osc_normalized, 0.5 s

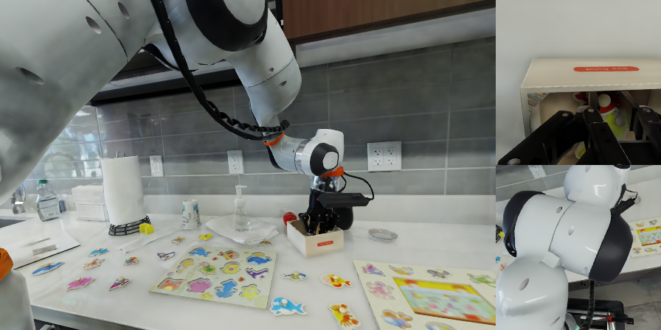R 629 -208 30, -1 14 -99, -66 74 11, 23. Camera -8 -313 352, 88 46 -11, 46 -89 -7

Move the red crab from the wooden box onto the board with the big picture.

[-0.003, 0.001, -0.001, -0.003, 0.006, -0.006, 0.43]
